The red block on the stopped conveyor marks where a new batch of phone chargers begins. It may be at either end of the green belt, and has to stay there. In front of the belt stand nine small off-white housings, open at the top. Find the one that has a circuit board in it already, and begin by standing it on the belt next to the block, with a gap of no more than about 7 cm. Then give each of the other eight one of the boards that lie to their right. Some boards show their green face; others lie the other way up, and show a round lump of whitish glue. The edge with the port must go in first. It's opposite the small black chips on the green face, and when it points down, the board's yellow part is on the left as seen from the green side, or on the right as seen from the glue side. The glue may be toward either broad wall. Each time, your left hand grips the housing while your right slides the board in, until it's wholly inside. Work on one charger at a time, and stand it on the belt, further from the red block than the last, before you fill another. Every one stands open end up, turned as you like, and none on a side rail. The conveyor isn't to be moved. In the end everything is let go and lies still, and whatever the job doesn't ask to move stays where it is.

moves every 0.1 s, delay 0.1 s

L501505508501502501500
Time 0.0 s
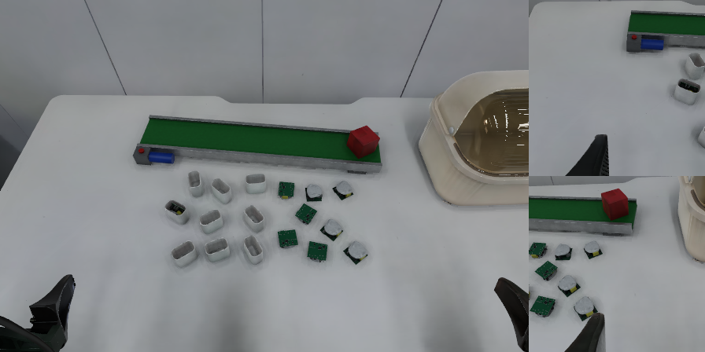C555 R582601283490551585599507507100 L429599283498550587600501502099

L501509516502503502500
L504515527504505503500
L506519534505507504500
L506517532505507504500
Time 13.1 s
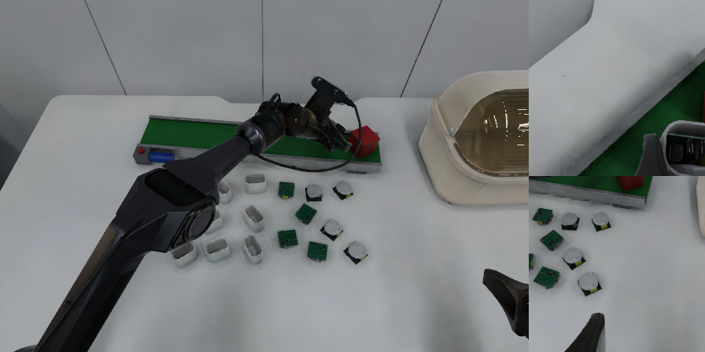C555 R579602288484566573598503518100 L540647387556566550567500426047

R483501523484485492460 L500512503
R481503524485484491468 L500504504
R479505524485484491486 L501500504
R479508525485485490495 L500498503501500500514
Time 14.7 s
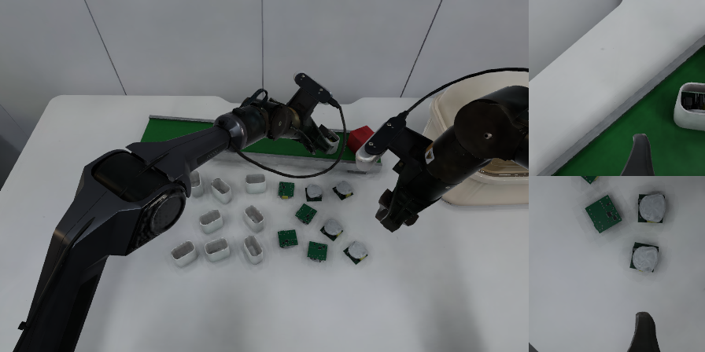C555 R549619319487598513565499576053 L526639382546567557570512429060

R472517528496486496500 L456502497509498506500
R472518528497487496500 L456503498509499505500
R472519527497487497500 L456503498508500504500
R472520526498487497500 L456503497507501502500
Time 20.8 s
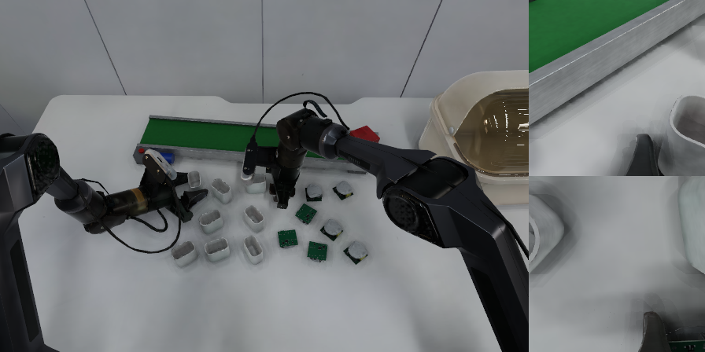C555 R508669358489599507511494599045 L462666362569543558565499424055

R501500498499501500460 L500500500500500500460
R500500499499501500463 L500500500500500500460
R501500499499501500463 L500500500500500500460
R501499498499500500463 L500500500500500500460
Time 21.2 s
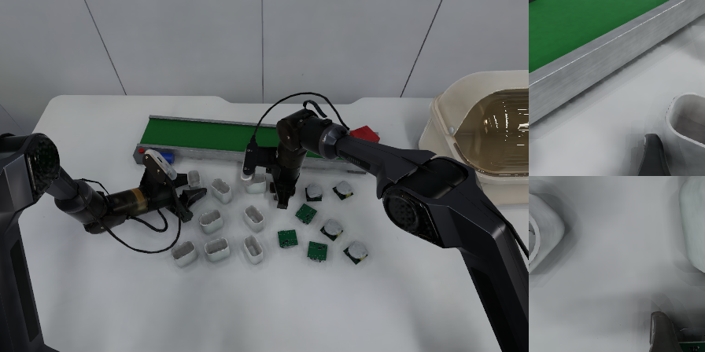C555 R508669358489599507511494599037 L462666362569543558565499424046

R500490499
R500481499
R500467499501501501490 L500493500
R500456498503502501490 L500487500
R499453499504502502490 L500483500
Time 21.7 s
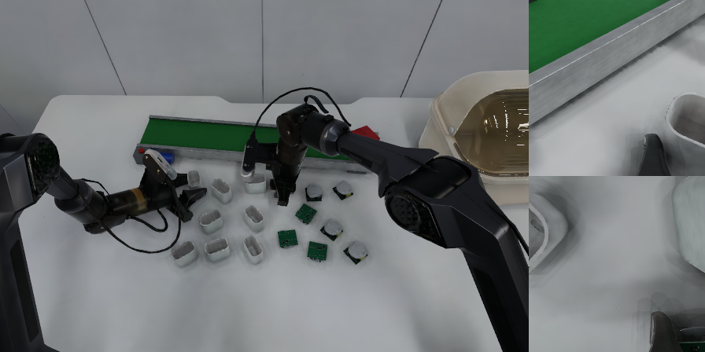C555 R508664358489599507511494599037 L462665363569543559565499424046

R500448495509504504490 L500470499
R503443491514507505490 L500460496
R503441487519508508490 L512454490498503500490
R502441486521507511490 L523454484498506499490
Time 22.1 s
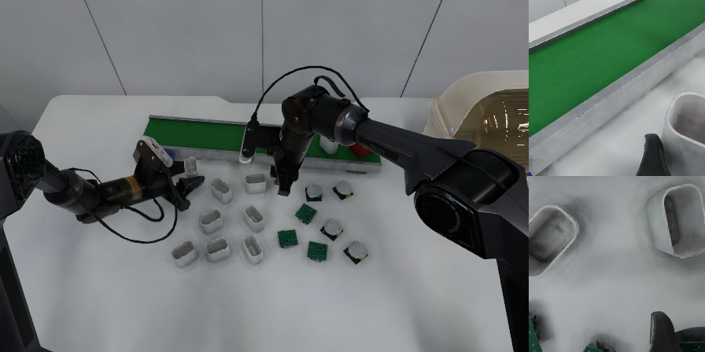C555 R508647356486597518515484598037 L462654364569541560565501424046

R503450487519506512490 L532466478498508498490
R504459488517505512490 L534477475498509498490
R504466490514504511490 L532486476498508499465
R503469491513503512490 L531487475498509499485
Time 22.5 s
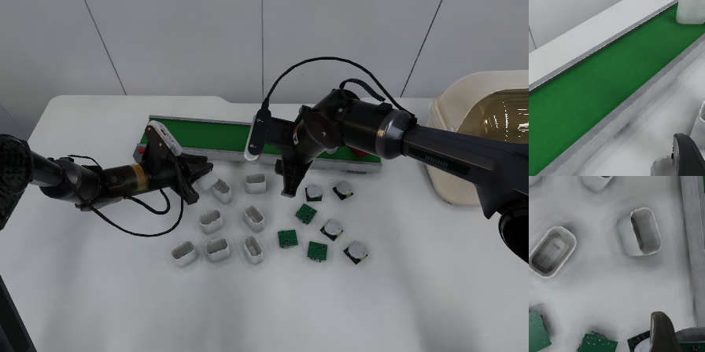C555 R509632351476589538523467592037 L472642359575539553558499419008

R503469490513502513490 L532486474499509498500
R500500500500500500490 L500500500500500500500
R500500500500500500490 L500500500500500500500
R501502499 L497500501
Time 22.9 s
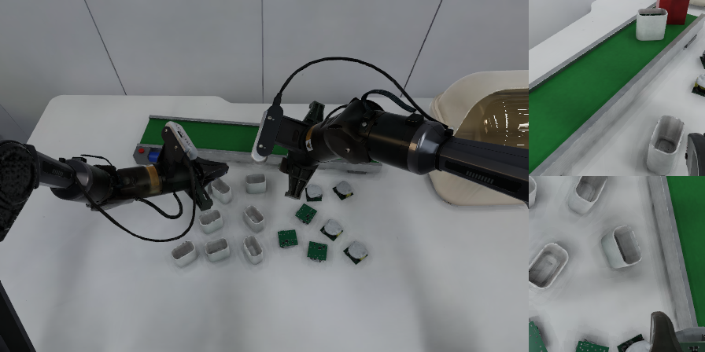C555 R510626350470583546527461588037 L480639354579538548552499415000

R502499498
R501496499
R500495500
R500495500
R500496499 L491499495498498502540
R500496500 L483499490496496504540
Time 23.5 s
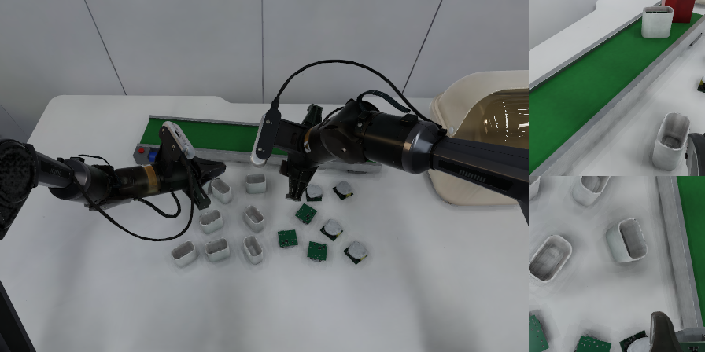C555 R510628349471584545526461589037 L479639354579538548553499415006

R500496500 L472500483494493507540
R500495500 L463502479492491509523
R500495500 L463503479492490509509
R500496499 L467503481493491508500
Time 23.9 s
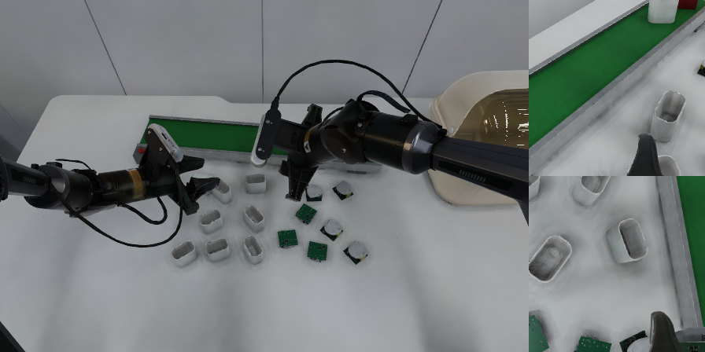C555 R510628349471584545526461589037 L472637349573545551558498419054

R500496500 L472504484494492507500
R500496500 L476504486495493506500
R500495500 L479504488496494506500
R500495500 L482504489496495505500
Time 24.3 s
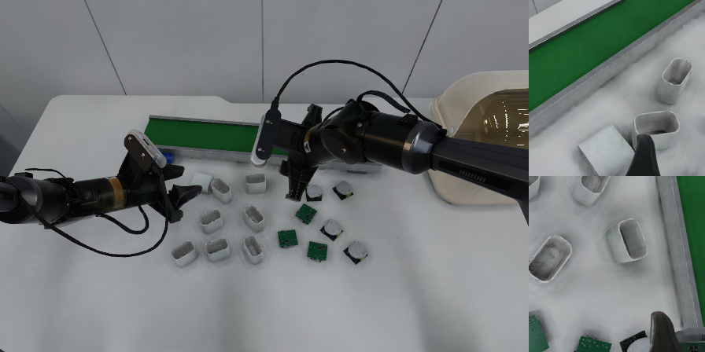C555 R510628349471584545526461589037 L464636344566552555565499424054

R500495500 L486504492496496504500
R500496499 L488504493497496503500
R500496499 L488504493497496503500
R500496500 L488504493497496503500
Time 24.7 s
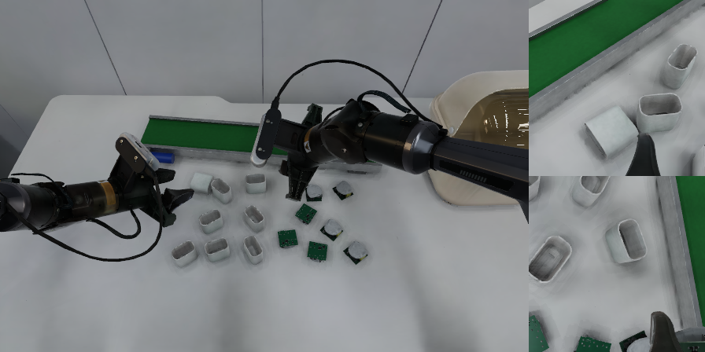C555 R510628349471584546526461588037 L460636342562555556567499426054

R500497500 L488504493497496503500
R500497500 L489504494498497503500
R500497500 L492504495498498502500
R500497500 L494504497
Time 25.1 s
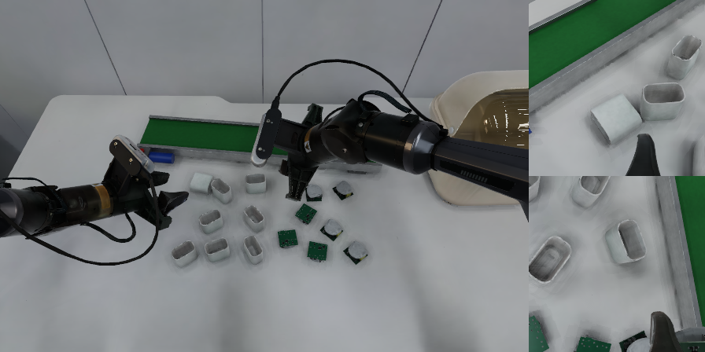C555 R510627349471584546526461588037 L458636341559557557569500428054

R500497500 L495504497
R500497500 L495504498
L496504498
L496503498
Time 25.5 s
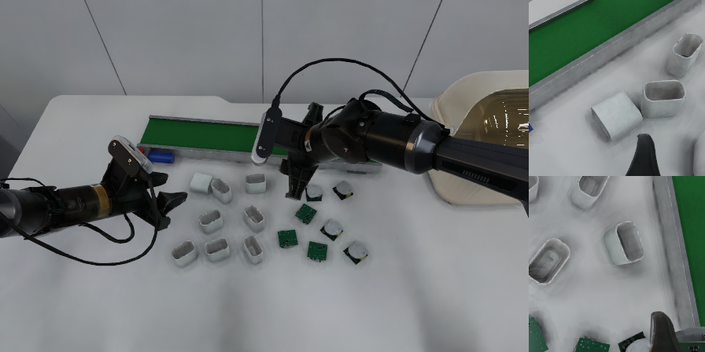C555 R510627349470584546526461588037 L457636340559557557569500428054

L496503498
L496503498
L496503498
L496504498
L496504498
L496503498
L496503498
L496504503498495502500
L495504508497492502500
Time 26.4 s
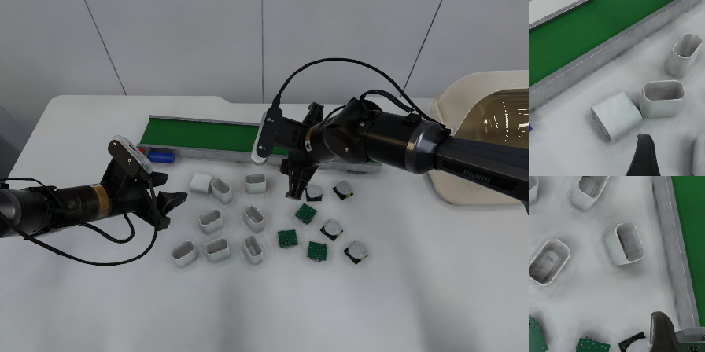C555 R510627349470584546527461588037 L457636340559557557570500428054

L494504516496485502500
L494502522495481502500
L492501525494478501500
L491500526494476501500
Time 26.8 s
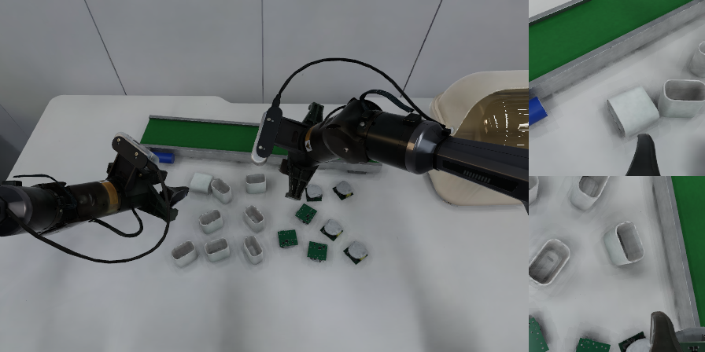C555 R510627349470584546527461588037 L457637345549561562579499439054

L490501523493475500508
L490502520492475499508
L490504516491475498500
L490506514490476497500
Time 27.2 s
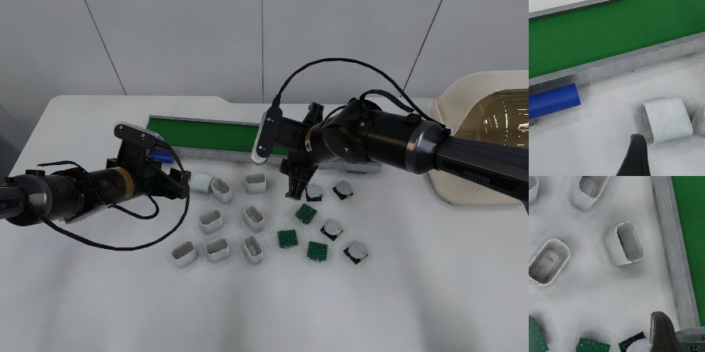C555 R510627349470584546527461588037 L455637352532566568592495461061

L491508511489476496500
L491509509488476496500
L492510507487477495500
L493510506487477495500
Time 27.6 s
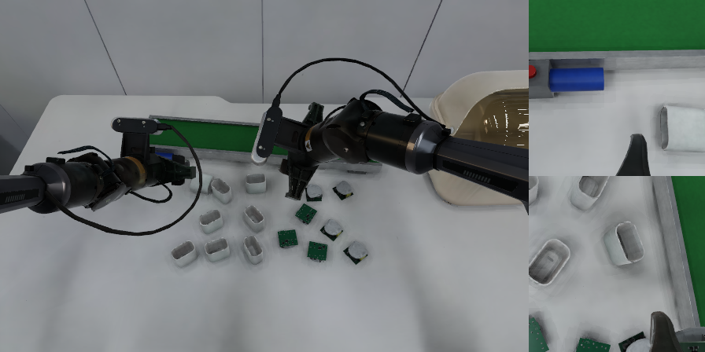C555 R510627349470584546527461588037 L453638356518572567598489486062

L494510505487478494500
L495510504487478494500
L497510503487478493500
L498510503486479492500
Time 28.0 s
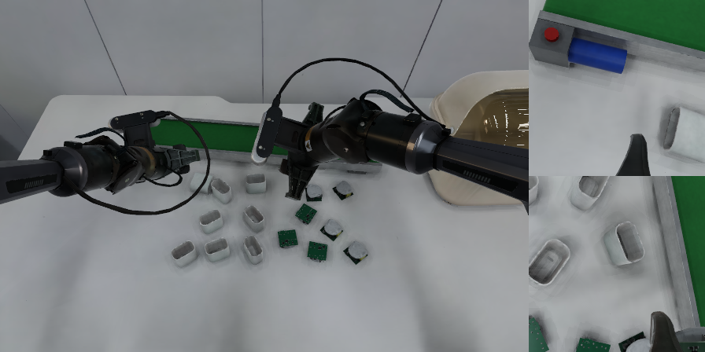C555 R510627349470584546527461588037 L451640358507579561598482512062

L499511502486479492500
L501511501486480492500
L503511499485481492500
L504511498485481491500
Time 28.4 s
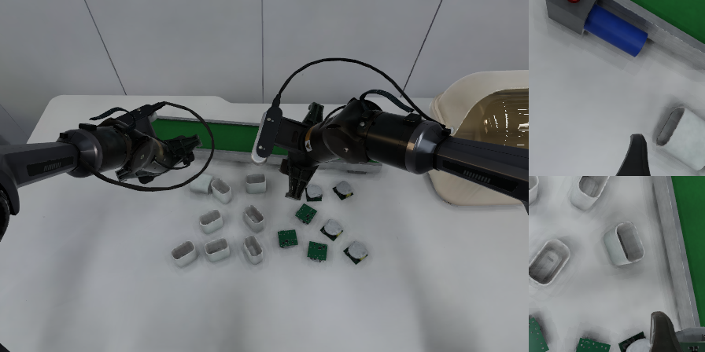C555 R510627349470584546527461588037 L452642360502586551590476536062

L505511497485482490500
L506512496484482490500
L506512496484483489500
L506511496484483489500
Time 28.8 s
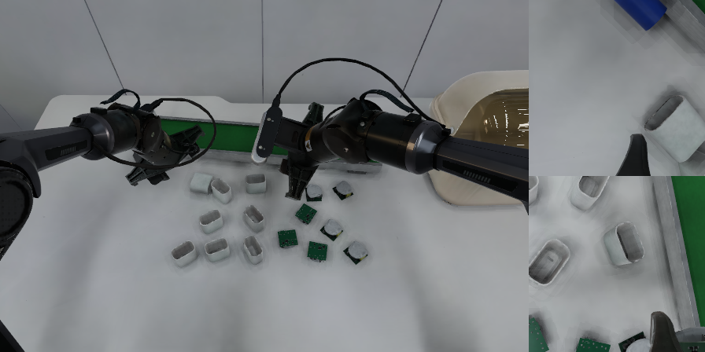C555 R510627349470584546527461588037 L455645360504592539578473557062

L506510497484483489500
L505509497484483488500
L504509498483483488500
L504509498483484488500
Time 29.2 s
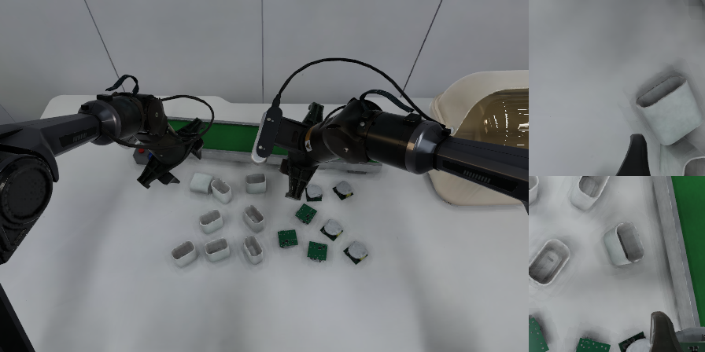C555 R510627349470584546527461588037 L458647360511596525562473574062

L503508499483484487500
L503507500484484487500
L503505501484485486500
L503504502484486485500
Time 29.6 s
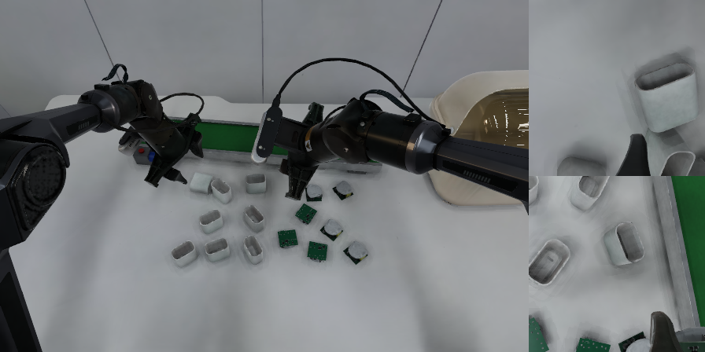C555 R510627349470584546527461588037 L460649361522597513544478587062

L504503503484487484500
L504502503483487484500
L505504502484489485500
L505506501485492486500
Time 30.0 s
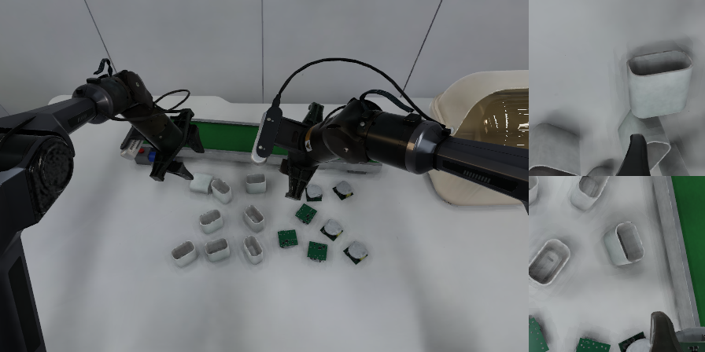C555 R510627349470584546527461588037 L462650364537593504527485595062

L503506498490495490500
L501507497493498495500
L500507496496500498500
L500509496497500499500
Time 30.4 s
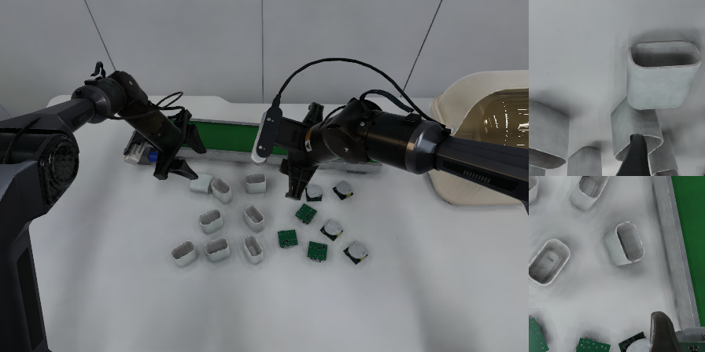C555 R510627349470584546527461588037 L463652365546589499520491598062

L500510496497500499500
L500511496
L499509496
L498507497
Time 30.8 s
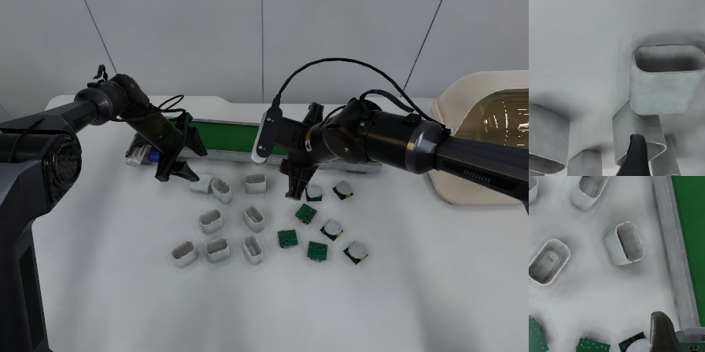C555 R510627349470584546527461588037 L463653365547588498520492598062

L498505497
L498505497
L498504497
L498504497
L499503497
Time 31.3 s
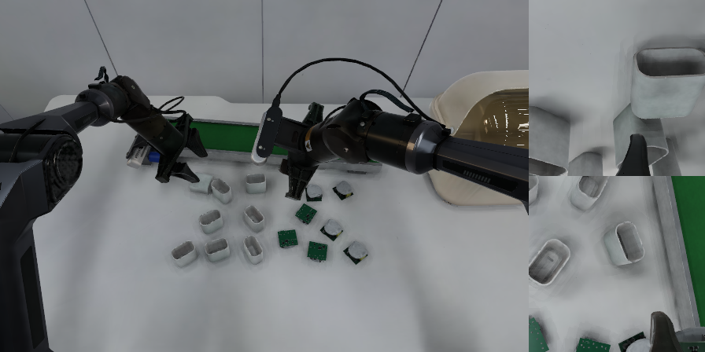C555 R510627349470584546527461588037 L463654365547588497520493598062

L499503497
L499503497
L499503497
L498503497
L498503497
L499502498
L499502498
L498502498
L498502498
L499502498
L499502498
L499501499
L498501499
L499501499
L499501499
L499501499
L500509497498502499500
L502517494498503499500
